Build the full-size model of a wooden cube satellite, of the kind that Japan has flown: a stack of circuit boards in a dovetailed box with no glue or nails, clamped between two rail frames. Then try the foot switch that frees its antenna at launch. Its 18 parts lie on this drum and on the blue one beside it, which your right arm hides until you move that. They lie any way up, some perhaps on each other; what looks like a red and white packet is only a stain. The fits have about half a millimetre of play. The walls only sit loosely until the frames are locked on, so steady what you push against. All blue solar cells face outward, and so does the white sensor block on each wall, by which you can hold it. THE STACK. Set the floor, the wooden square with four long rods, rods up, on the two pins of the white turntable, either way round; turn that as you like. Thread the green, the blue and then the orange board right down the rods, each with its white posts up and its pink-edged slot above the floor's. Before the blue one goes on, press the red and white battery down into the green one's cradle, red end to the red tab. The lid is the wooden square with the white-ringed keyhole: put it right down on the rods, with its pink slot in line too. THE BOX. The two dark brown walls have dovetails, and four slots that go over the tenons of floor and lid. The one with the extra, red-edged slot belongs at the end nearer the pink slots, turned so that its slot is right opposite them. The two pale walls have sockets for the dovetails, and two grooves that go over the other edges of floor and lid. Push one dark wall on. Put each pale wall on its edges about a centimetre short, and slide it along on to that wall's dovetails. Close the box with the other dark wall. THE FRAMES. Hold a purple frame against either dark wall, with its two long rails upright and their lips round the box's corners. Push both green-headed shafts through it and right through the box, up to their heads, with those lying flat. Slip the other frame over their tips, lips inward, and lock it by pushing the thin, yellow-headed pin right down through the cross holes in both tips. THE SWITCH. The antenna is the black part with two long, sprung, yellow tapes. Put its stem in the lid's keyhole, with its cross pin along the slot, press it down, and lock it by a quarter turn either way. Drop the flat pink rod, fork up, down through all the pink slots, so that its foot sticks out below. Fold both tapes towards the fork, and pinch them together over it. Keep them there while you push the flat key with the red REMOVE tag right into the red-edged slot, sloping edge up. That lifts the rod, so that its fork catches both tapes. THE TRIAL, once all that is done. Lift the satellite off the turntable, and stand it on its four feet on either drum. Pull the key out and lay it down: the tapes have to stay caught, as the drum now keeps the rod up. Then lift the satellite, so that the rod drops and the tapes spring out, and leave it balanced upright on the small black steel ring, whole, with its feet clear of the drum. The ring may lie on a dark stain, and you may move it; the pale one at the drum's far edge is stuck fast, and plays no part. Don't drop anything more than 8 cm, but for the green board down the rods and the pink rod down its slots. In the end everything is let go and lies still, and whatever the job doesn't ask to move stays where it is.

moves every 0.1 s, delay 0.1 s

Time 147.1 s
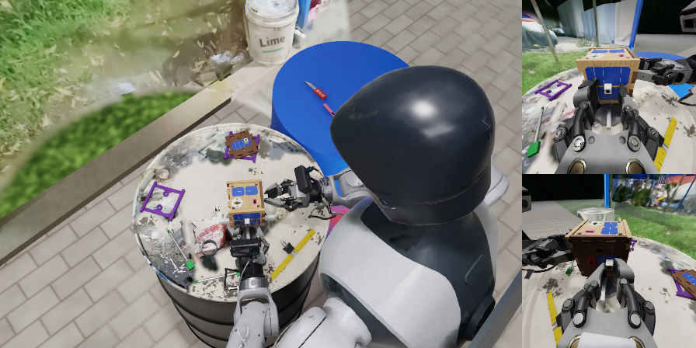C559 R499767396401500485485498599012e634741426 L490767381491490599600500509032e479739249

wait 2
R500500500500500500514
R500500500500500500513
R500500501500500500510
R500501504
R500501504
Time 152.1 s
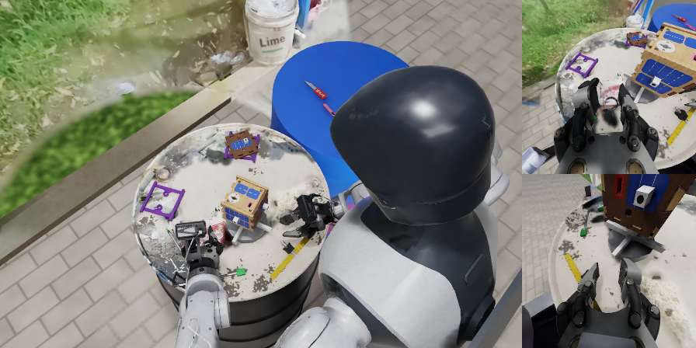C559 R514786384408533478477500597036e640737425 L461766374487537592599499514032e469713242

R540488553502486498500
R511493564503481499500
R485499566503476500500
R453501548502480502500
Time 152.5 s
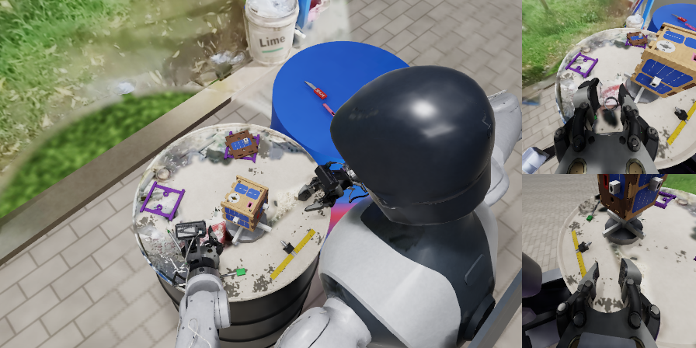C559 R526783403419535453450501587036e644723430 L461766374487537592599499514032e469713242

R434505525502485502500
R434507499500488502500
R441507489499492502500
R459509481499495501500
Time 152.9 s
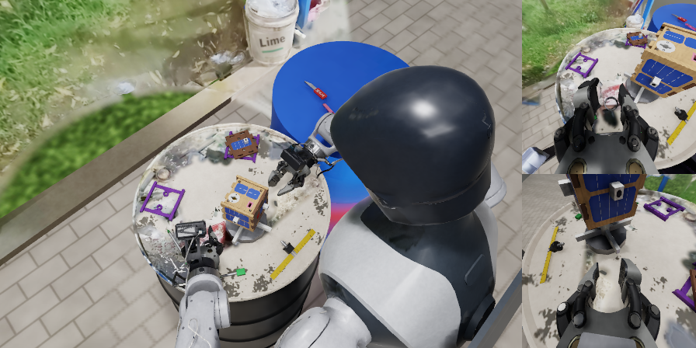C559 R504786412430535438433499574036e622738433 L461766374487537592599499514032e469713242

R472508480
R486508483
R494506487500501500500e496497503
R502504491e504493505
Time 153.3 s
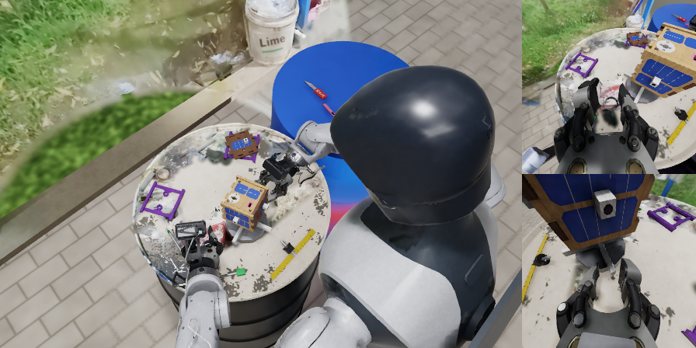C559 R494789405430534437432499574036e612742432 L461766374487537592599499514032e469713242

R508501493500501500500
R512500494500509500500
R516502490499515499500
R521504485499515499500
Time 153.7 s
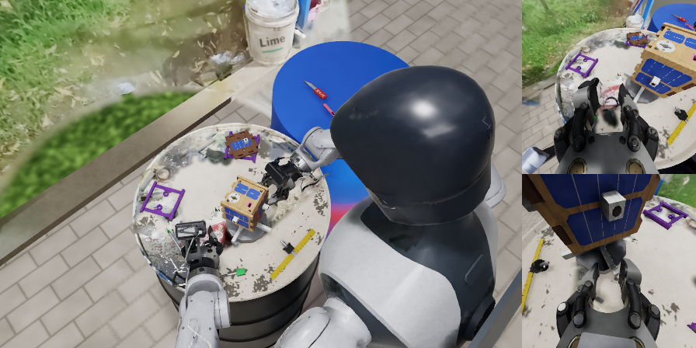C559 R496789404422534447443498582036e618740432 L461766374487537592599499514032e469713242

R520504483499515499500
R516504484498511499500
R513503486498507499500
R506503494499502499500
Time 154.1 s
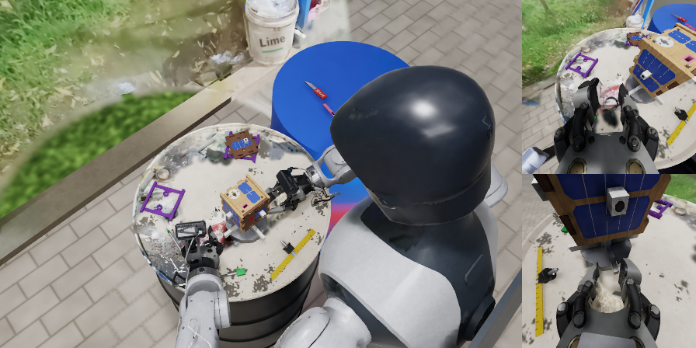C559 R501789400414534462459498591036e628739430 L461766374487537592599499514032e469713242

R501503499499497499500
R499502501
R498500501
hold
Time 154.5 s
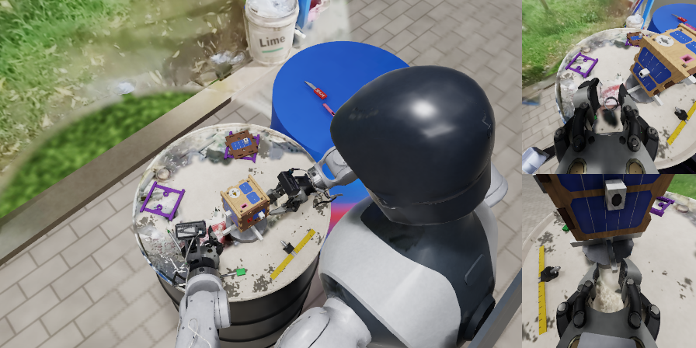C559 R501790400415534460457499590036e629739430 L461766374487537592599499514032e469713242

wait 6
R506497502
R513495505
R517484509500498501500
R518473511499496502500
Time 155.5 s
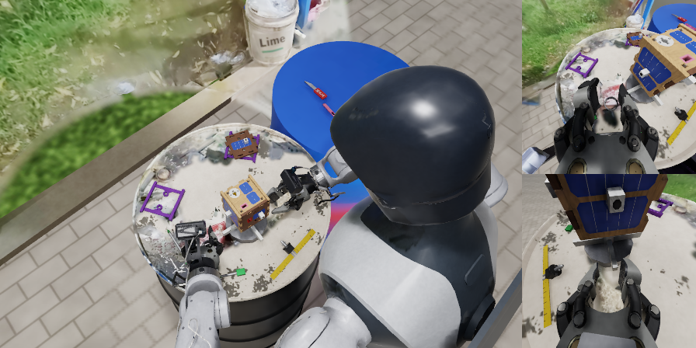C559 R504787400415533458456499590036e631737430 L461766374487537592599499514032e469713242

R505458510499492504500
R493449507498489506500
R489455506499491506500
R491467505499494504500
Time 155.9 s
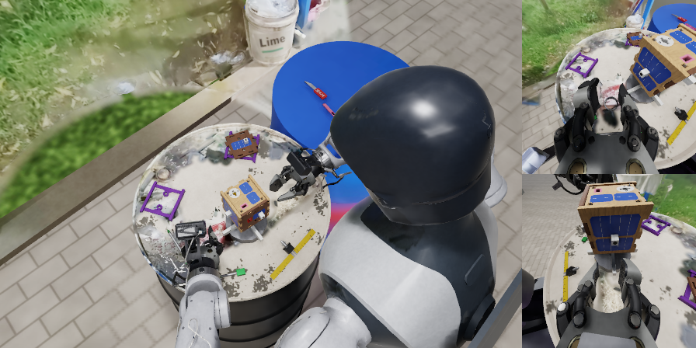C559 R505769403420526445443500582036e632731433 L461766374487537592599499514032e469713242

R495483502500497502500
R497495502
hold
hold
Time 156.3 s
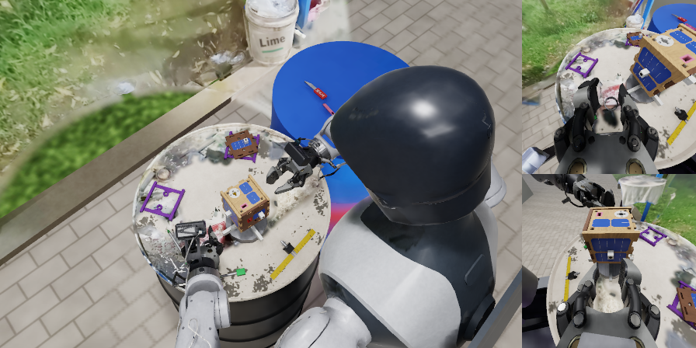C559 R504764403421524443441499581036e630731434 L461766374487537592599499514032e469713242

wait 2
R494503497
R487505493
R487504492
R490503493
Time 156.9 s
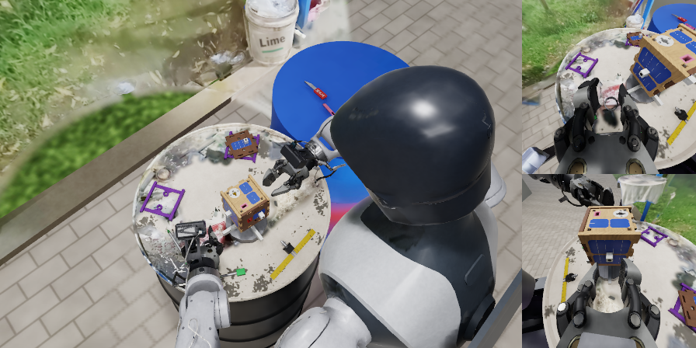C559 R501766402421525443441499581036e628733434 L461766374487537592599499514032e469713242

R491503494
R491502493
R495501496500500500463
R498500498500500500463
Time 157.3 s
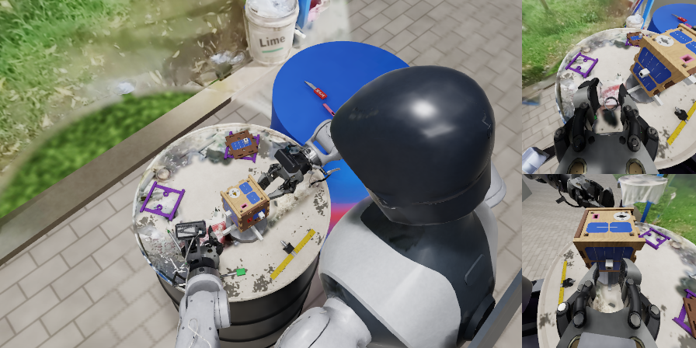C559 R498767399421524443441499581029e625735434 L461766374487537592599499514032e469713242

R500501500500500500478
R500501500500500500488
R500501500500500500488
R500501500500500500488
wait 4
R499500502
R498500505
